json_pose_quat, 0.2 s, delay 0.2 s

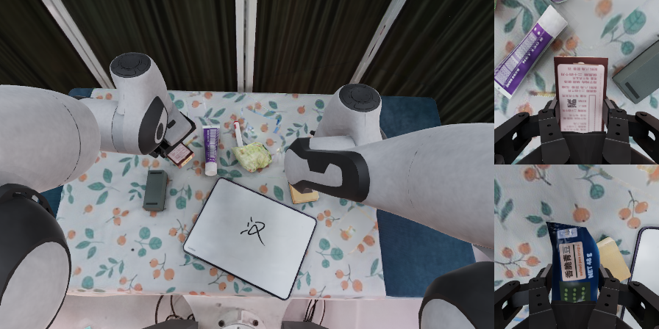R 490 -196 82, 0 0 -100, -94 33 0, 50. L 546 196 83, 0 0 -100, -76 65 0, 47. Camera 177 -7 853, 38 0 -92, 2 -100 1
{"right": {"position": [0.490, -0.196, 0.082], "rotation": [0.000, -0.579, 0.815, 0.001], "gripper": 0.050}, "left": {"position": [0.546, 0.196, 0.083], "rotation": [0.001, 0.419, -0.908, 0.001], "gripper": 0.047}}

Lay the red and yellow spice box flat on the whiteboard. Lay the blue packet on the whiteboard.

{"right": {"position": [0.437, -0.165, 0.082], "rotation": [-0.003, -0.568, 0.823, -0.002]}, "left": {"position": [0.492, 0.165, 0.083], "rotation": [-0.001, 0.448, -0.894, 0.003], "gripper": 0.006}}
